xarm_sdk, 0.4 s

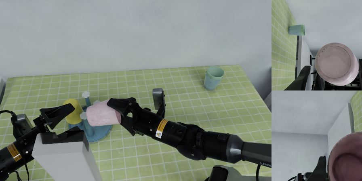R 194 -35 267, 57 81 -14, 1 -18 -98, 75. L 170 87 277, 62 -78 -5, 1 -6 100, 100. Camera -130 -55 727, 65 -7 -76, -10 -100 0
right.set_servo_cartesian([194.2, -34.7, 267.4, -98.2, -6.6, -34.4])
right.set_gripper_position(632)
left.set_servo_cartesian([170.0, 86.6, 277.2, 92.8, -1.8, 38.1])
left.set_gripper_position(850)

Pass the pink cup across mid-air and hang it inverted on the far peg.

right.set_servo_cartesian([194.8, -38.3, 285.2, -92.9, 0.5, -35.9])
right.set_gripper_position(525)
left.set_servo_cartesian([164.8, 73.7, 288.4, 91.3, 2.1, 35.7])
